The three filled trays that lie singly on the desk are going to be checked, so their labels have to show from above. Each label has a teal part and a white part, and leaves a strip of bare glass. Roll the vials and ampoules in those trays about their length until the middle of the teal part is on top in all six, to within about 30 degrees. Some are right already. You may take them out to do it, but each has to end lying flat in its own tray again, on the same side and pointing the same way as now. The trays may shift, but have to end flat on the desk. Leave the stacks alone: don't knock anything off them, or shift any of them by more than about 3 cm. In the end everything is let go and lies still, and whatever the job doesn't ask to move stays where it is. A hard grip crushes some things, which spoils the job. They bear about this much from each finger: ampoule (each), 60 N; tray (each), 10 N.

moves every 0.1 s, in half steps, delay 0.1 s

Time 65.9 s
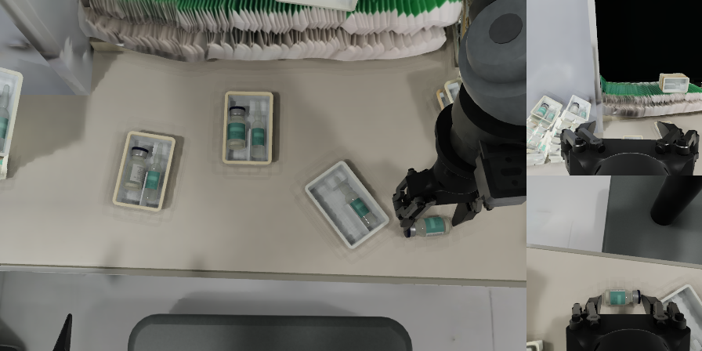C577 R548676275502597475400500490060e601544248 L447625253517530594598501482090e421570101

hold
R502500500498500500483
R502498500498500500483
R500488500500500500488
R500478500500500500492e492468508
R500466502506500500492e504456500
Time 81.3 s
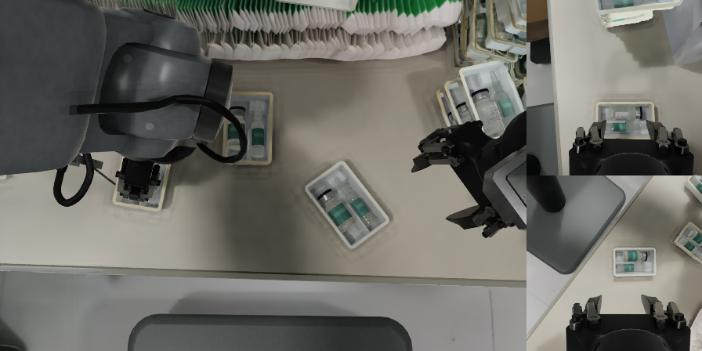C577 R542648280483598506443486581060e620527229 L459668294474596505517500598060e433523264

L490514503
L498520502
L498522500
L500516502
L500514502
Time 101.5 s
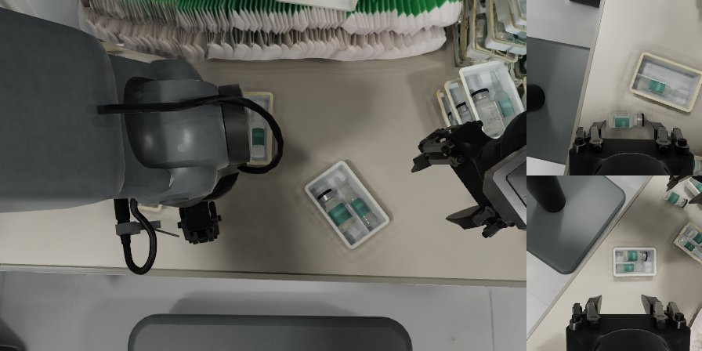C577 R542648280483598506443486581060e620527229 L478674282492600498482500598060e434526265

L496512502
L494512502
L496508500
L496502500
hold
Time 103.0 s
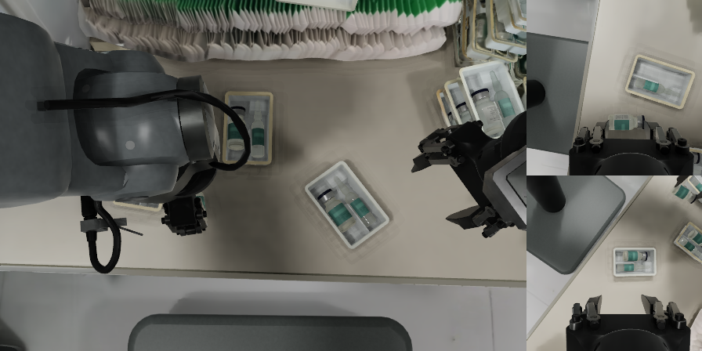C577 R542648280483598506443486581060e620527229 L476668283501600500487500599051e426520262

L447494527501520480490
L446500531501520478490
L450498531501518480490
L461498526501510488490
L471498520499510490490
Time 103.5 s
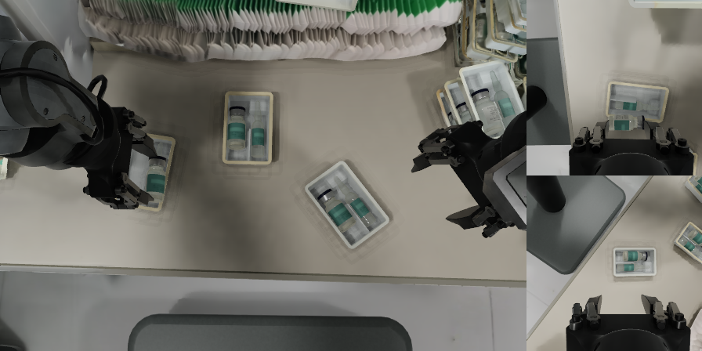C577 R542648280483598506443486581060e620527229 L464666290521598499506500600051e413518258

L475500517499512490490
L471502518500508492490
L481502511500504494490
L486506509500502496490
L488512507500504496490
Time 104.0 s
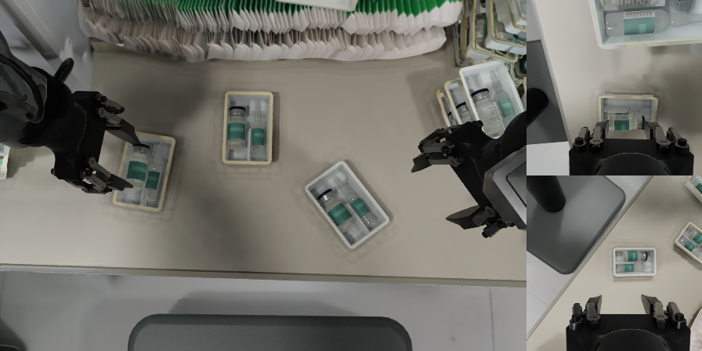C577 R542648280483598506443486581060e620527229 L460666293528596496513500599051e409519257

L488514507500504496490
L486512507498502496490
L488512507498502494490
L492508506e488516497
L494504504
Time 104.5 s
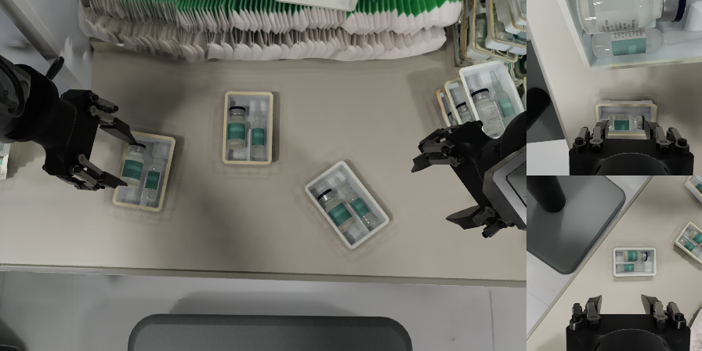C577 R542648280483598506443486581060e620527229 L458669294532595494516500599051e408523257

hold
hold
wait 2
L500510500
L500520500
L500520500
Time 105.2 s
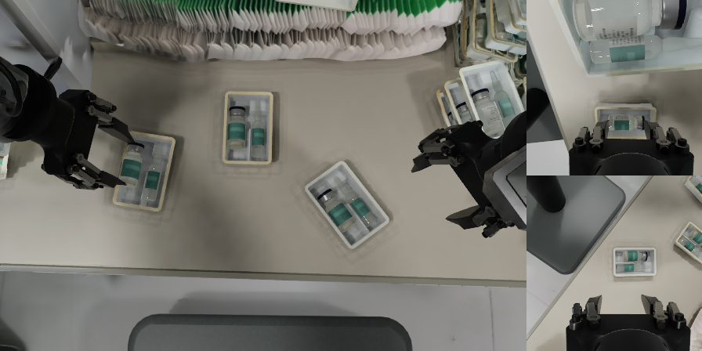C577 R542648280483598506443486581060e620527229 L457671294532595494516501599051e407525257

L504514502
L504512502
L504514500
L504514502
L504512502
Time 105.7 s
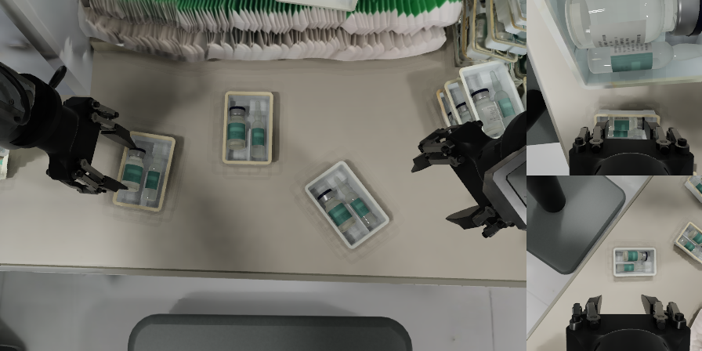C577 R542648280483598506443486581060e620527229 L457675294532595494516501599051e408528257

L504506502
L504502502
L504500502
hold
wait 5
L500500500502500500514
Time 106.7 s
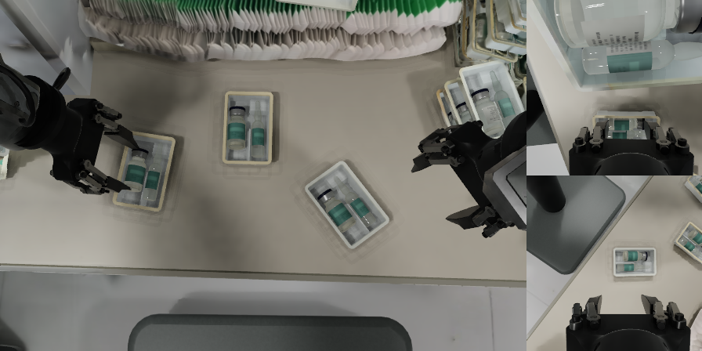C577 R542648280483598506443486581060e620527229 L457675294532595494516500599051e408529258

L500500500500500500510
L498492498500500500507
L498482500
L498478500
L496478498
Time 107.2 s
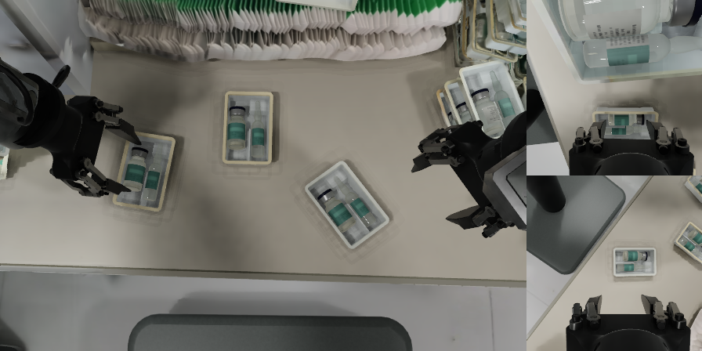C577 R542648280483598506443486581060e620527229 L458673294533594495517499599060e409527258

L496486498501498510500
L496492498503498520500
L506494496504502530500
L504498496504502536500
L506498496506502538500
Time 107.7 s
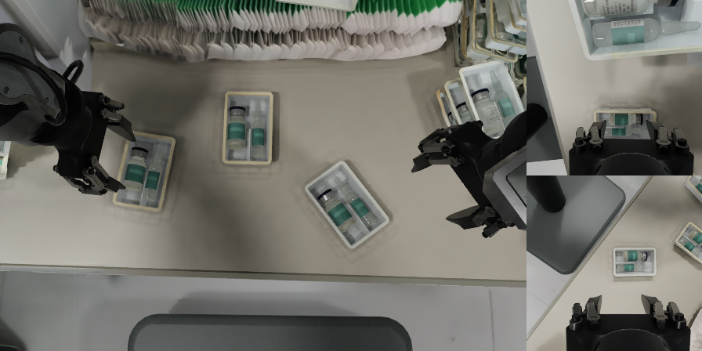C577 R542648280483598506443486581060e620527229 L457671295512599498516500599060e415522259

L504498496506500538500
L506498496506502534500e549502513
L506498498506502530500e537512510
L506506494501500520500
L508508496501500516500
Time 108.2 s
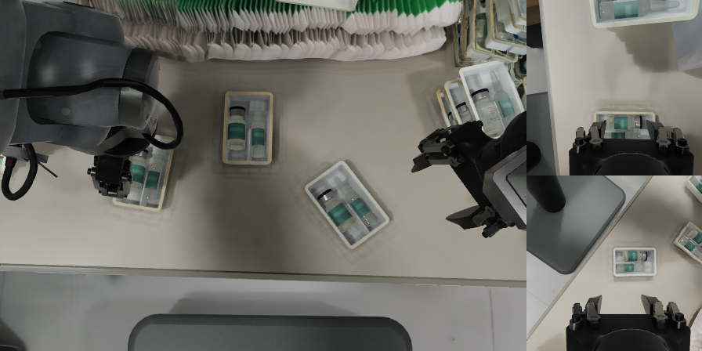C577 R542648280483598506443486581060e620527229 L458671294485599503516500599060e428521263

L498512502503500512500
L502514500e500522504
L496514500500500504500e490522503
L498510500
L500510502
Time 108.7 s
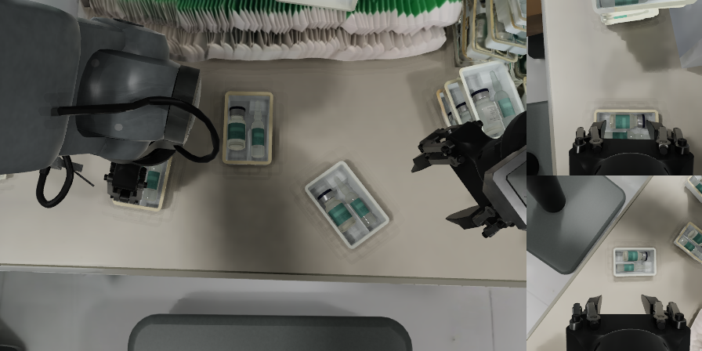C577 R542648280483598506443486581060e620527229 L458674294478597503516500599060e432525264

L498512502
L500510500
L500504500
hold
hold
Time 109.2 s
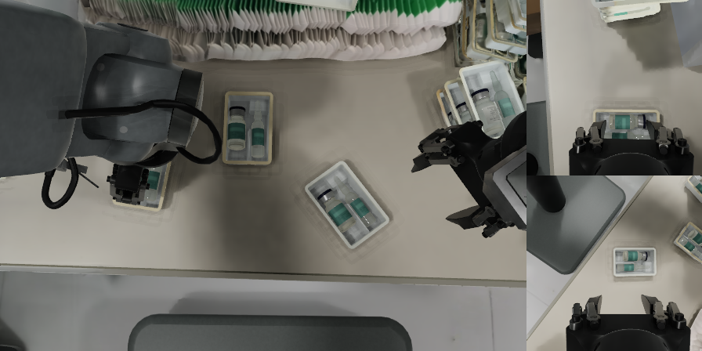C577 R542648280483598506443486581060e620527229 L458676294478597503516500599060e432527265

hold
L500500500500500500483
L500500500500500500483
L500490500500500500488
L500478500500500500492
L498468502502500500492
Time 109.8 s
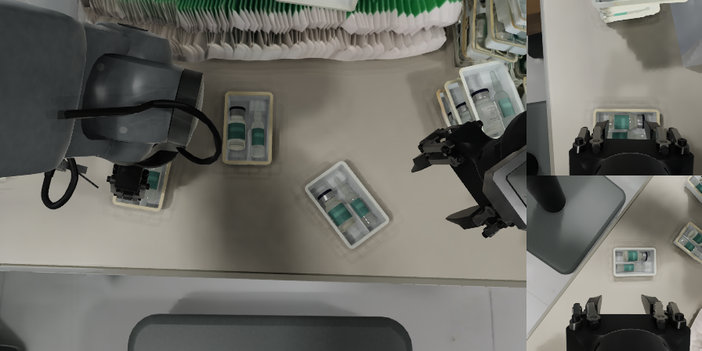C577 R542648280483598506443486581060e620527229 L458674294478597504517500599052e431525264

L498466500500498500492e482476493
L498474498497498490490
L500484502497500480490
L494492500496500474490
L496496498494498468490
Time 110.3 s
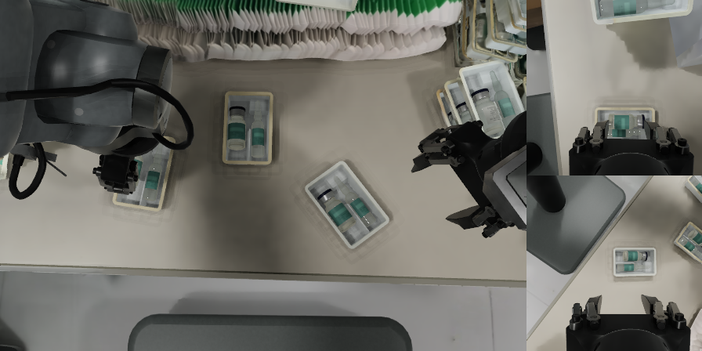C577 R542648280483598506443486581060e620527229 L459669294487599502517500599052e424521262

L492498500494498464490
L490498503494498464490
L488500503494498470490
L490502503496498474490
L494506502497498480490
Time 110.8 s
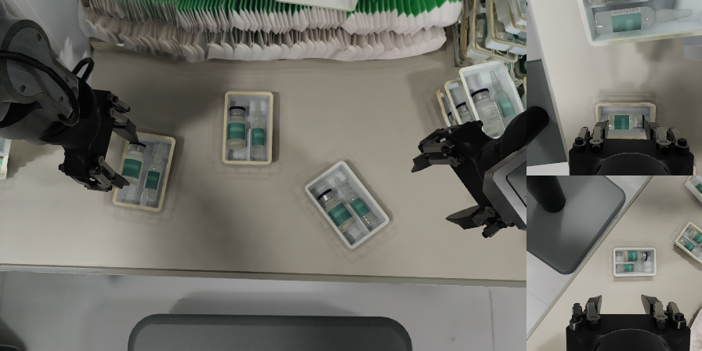C577 R542648280483598506443486581060e620527229 L458668294518598497517500599052e408523257

L494510500497498484490
L498516502499500490490
L494520502
L498518502500500498490
L500516502500500496490
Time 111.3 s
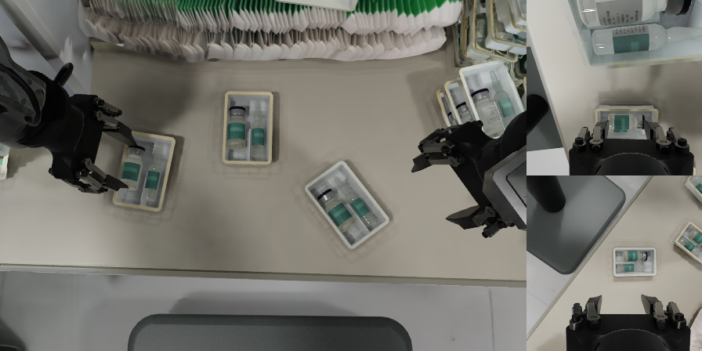C577 R542648280483598506443486581060e620527229 L458672294528596496516500599052e403528255

L500510502
L498510502
L500510504
L500514502
L502508502
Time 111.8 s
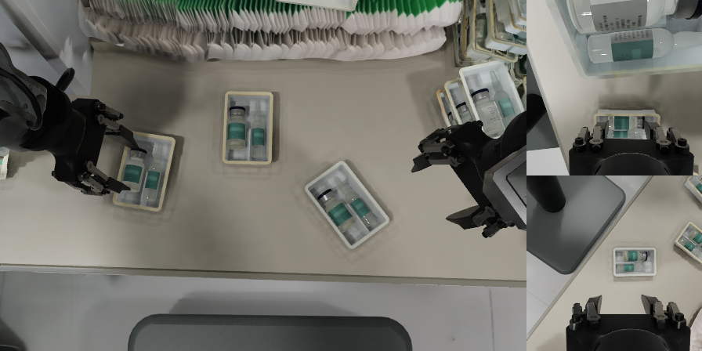C577 R542648280483598506443486581060e620527229 L457675294529596496516500599052e403531255

hold
hold
hold
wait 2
L500500500500500500514
L500500500500500500509
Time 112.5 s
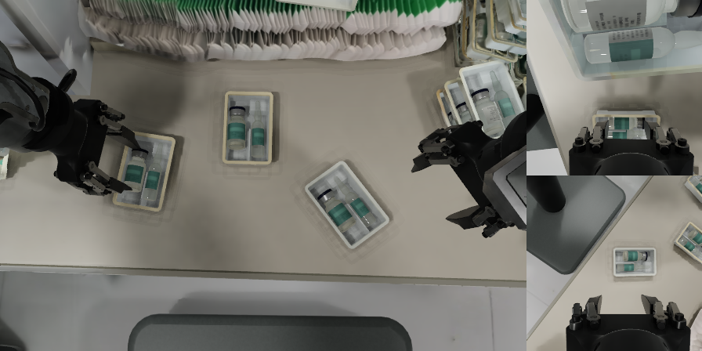C577 R542648280483598506443486581060e620527229 L458676294529596496516500599053e403531255

L500490500500500500506
L500482500
L498466500
L496458498
L489450491
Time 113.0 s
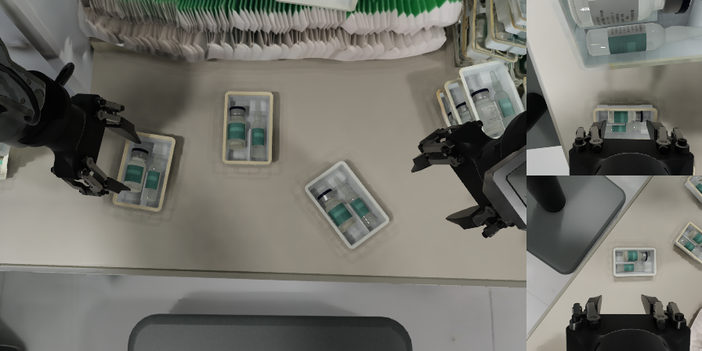C577 R542648280483598506443486581060e620527229 L458671294529596496517499599060e402528254

L481446481
L474440471
L474434467
L474442465
L474452467
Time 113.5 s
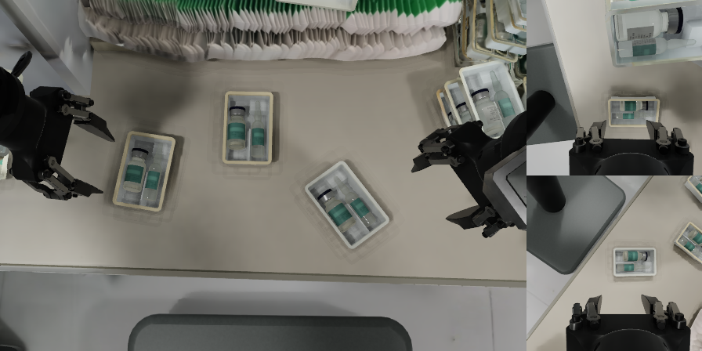C577 R542648280483598506443486581060e620527229 L454656290529596496516499599060e395517248

L474466465
L474474465
L480486473
L485492481
L487496485
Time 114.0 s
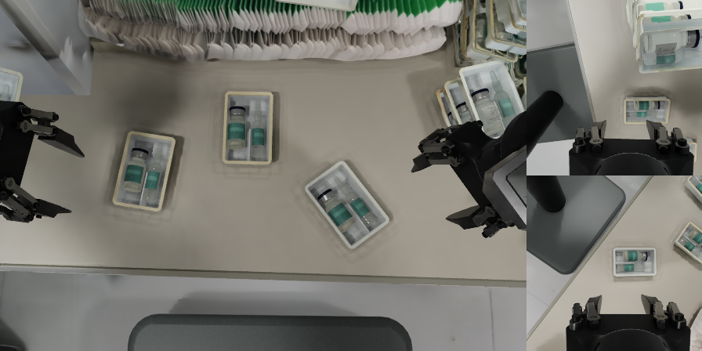C577 R542648280483598506443486581060e620527229 L448649283529596496517499599060e388510240

L487496487
L493498490
L496500494
L496500496
L496500498
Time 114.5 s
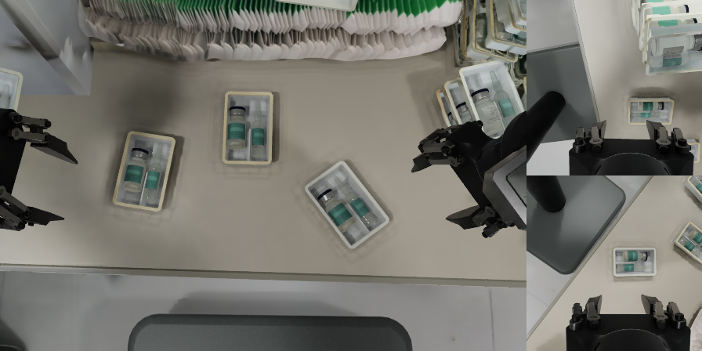C577 R542648280483598506443486581060e620527229 L447648282529596496517499599060e387509239

L496500498
L498502498
hold
hold
hold
hold
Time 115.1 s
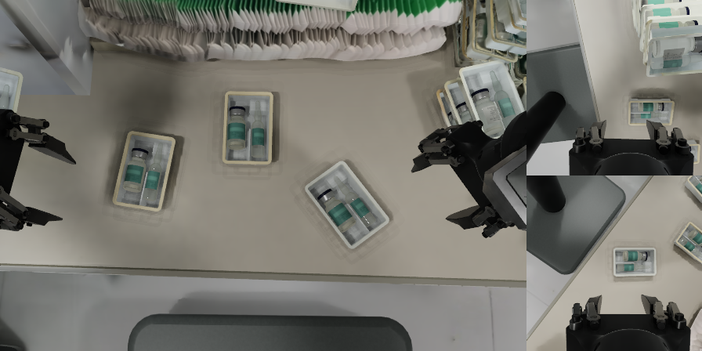C577 R542648280483598506443486581060e620527229 L447648281529596496516499599060e387509239

hold
hold
hold
hold
hold
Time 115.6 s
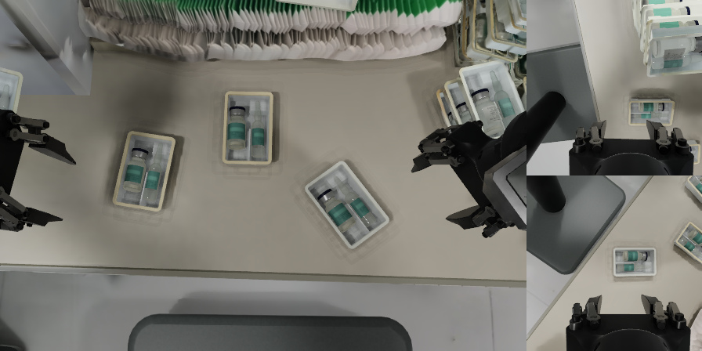C577 R542648280483598506443486581060e620527229 L447648281529596496516499599060e387509239

hold
hold
hold
hold
hold
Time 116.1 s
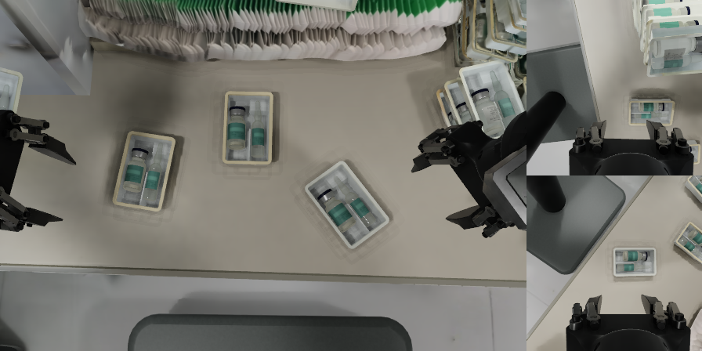C577 R542648280483598506443486581060e620527229 L447648281529596496516500599060e387509239

done
